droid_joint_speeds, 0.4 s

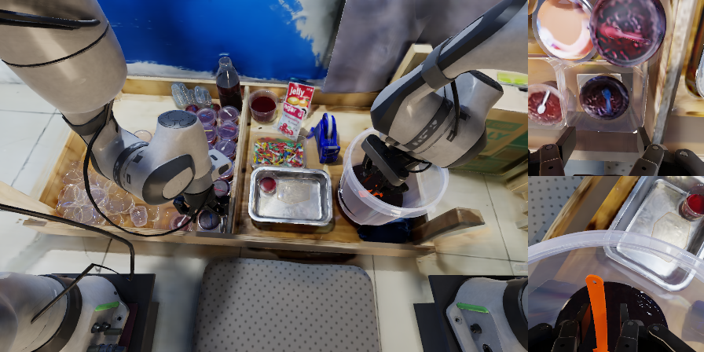R joints 31 19 -1 -153 66 161 -152, 308 -234 162, -14 26 -96, 89 46 0, 35. L joints -19 32 -15 -154 1 173 -33, 234 209 98, -24 0 -97, -2 -100 1, 68. Camera 7 51 830, 45 0 -90, 0 -100 0

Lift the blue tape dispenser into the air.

[-0.09, -0.52, 0.00, -0.23, -0.49, -0.08, 0.83, 0.60, 0.23, -0.12, -0.17, 0.11, -0.32, -0.23, -0.09, 0.23]
